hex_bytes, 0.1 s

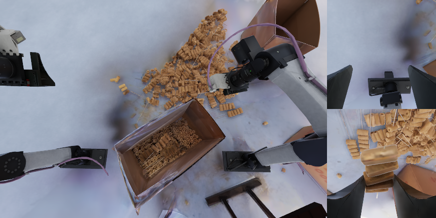R 306 547 268, -12 99 10, -21 -13 97, 41. L -447 418 227, 3 89 46, 100 -1 -5, 87. Camera 830, -1 96 28, 100 1 0

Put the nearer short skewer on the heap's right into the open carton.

8EA7AC7727E88297D5972800800800800800800000
